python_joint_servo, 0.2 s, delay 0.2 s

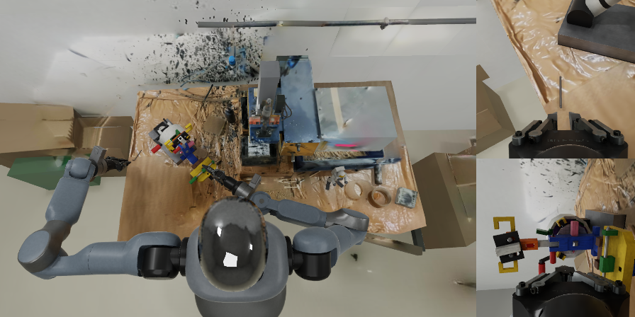R joints -38 50 -42 123 121 20 8, 368 141 200, 59 80 -13, -7 -10 -99, 0. L joints 67 -5 -15 -81 -54 27 36, 450 537 49, 43 -22 -87, -46 -89 0, 18. Camera -16 -15 1283, 36 1 -93, -1 -100 -1
right.servo_j([-0.663, 0.875, -0.727, 2.148, 2.113, 0.351, 0.142])
right.gripper.move(0.000)
left.servo_j([1.164, -0.087, -0.258, -1.413, -0.939, 0.479, 0.636])
left.gripper.move(0.018)

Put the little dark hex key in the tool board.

left.servo_j([1.144, -0.107, -0.257, -1.401, -0.921, 0.490, 0.644])
